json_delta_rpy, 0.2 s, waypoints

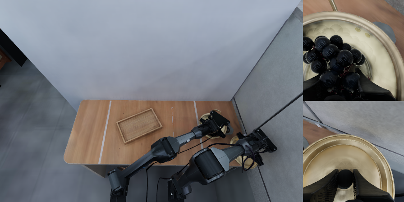R 167 -496 135, 14 -33 -94, -92 -40 1, 23. L 328 -380 39, 35 -36 -87, -67 -74 4, 34. Camera -101 -31 955, 56 4 -83, 5 -100 -1

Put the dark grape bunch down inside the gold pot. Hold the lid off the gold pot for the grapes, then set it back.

{"right": {"position": {"x": 0.0, "y": 0.0, "z": -0.1}, "rotation": {"roll": 0.1, "pitch": 0.0, "yaw": 0.0}, "grip": 0.18}, "left": {"position": {"x": 0.4, "y": 2.4, "z": -5.2}, "rotation": {"roll": 0.7, "pitch": 0.6, "yaw": 0.3}, "grip": 0.31}}
